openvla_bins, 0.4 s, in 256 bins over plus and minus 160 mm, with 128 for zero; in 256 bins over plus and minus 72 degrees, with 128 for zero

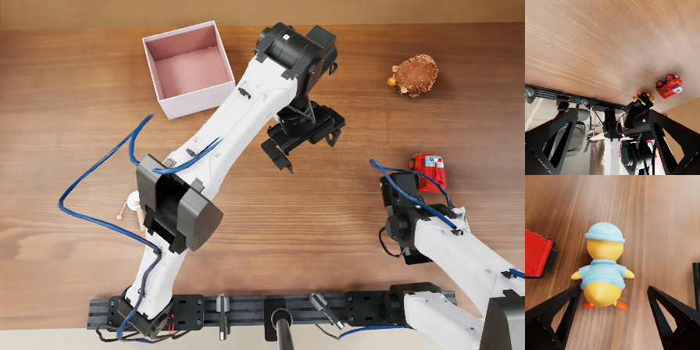R 360 129 750, 56 18 81, 13 95 -30, 91. L 91 -37 627, 32 56 76, 82 -57 7, 92. Camera 780, 0 -30 -95

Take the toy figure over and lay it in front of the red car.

112 116 86 127 128 128 254 128 128 128 128 128 128 255
